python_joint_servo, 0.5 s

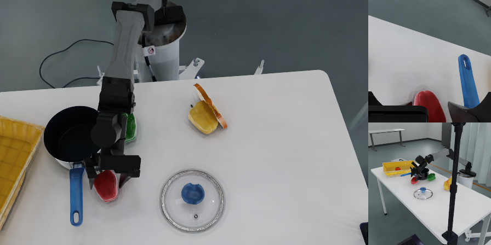R joints -18 151 138 -28 2 -26, 622 -223 55, 71 -25 -66, -2 -94 35, 73. Camera 973 -88 971, -48 10 -87, 18 98 1
arm.servo_j([-0.307, 2.636, 2.401, -0.483, 0.029, -0.455])
arm.gripper.move(0.073)

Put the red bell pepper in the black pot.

arm.servo_j([-0.313, 2.672, 2.417, -0.496, 0.021, -0.444])
